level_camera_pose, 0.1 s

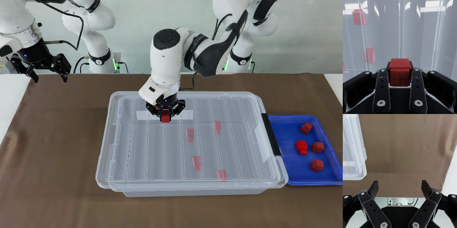R -370 532 519, -1 100 8, -100 -1 -4, 88. L -4 689 492, 0 100 0, -100 0 -2, 32. Camera 886, 2 80 59, 100 -3 0
R407633380499600508400499496088 L499672373500600500400500498032

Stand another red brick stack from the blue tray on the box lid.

L499672373500600500400500498000
